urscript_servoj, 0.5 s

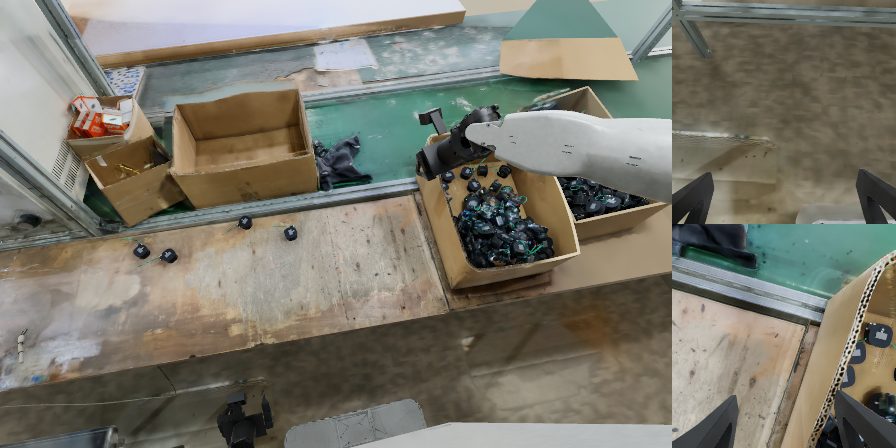R joints -67 -59 90 96 -104 -39 -31, 634 -274 225, 42 11 -90, 26 -97 0, 59. L joints -28 5 3 -68 4 -4 4, 261 288 -215, 69 0 -72, 1 -100 0, 89. Torso joints -155. Base. Head -12 58. Camera 167 47 837, 50 -10 -86, -21 -98 -1
servoj([-1.1619, -1.0349, 1.5781, 1.6833, -1.8192, -0.6886, -0.5399]) # right
rq_move(89) # right
servoj([-0.4886, 0.0813, 0.0510, -1.1850, 0.0675, -0.0658, 0.0747]) # left
rq_move(3) # left
set_torso([-0.155])
set_base([0.000, 0.000, 0.0000])
set_head([-0.2108, 1.0167])

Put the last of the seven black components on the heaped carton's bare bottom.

servoj([-1.1575, -0.9124, 1.5722, 1.6844, -1.9163, -0.6713, -0.6926]) # right
rq_move(87) # right
